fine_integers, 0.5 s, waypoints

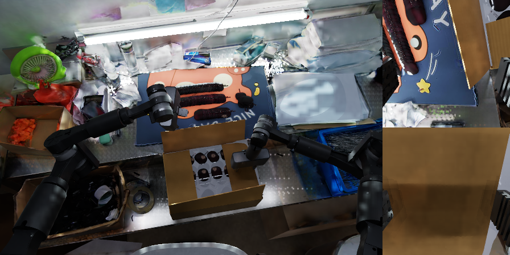R 452 -246 181, 0 1 -100, 13 -99 -1, 73. L 596 42 386, 24 -15 -96, -96 14 -26, 73. Camera 53 -19 1314, 47 0 -88, -2 -100 -2
45239,-24645,18117,-31280,-1973,-80,7348,59649,4156,38647,-19610,23076,-4182,7283

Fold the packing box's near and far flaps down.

45233,-24639,18110,-31280,-1976,-80,7227,65935,4813,29494,-24020,23128,-4124,7207
